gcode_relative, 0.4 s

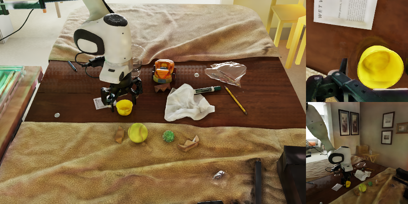R 510 51 25, 1 0 -100, 87 50 1, 82. Camera 661 -840 834, -4 75 -66, 100 5 0

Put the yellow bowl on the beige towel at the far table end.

G91 G1 X-0.5 Y-0.4 Z-0.6 A0.0 B0.0 C0.0 S82.5
